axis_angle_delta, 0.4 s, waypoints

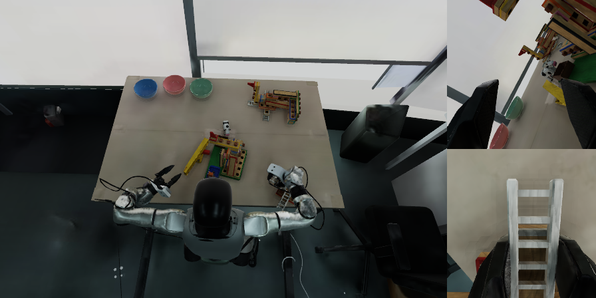R 249 -278 44, 13 22 -97, 86 -51 0, 31. L 233 185 161, 65 -74 16, -30 -44 -84, 53. Camera -180 -18 1139, 48 0 -88, 4 -100 2

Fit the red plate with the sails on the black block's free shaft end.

right position: 0.2 0.0 0.3; rotation: 0.99 -0.16 0.01 0.6; gripper: 0.0
left position: 0.0 0.0 0.0; gripper: 5.4
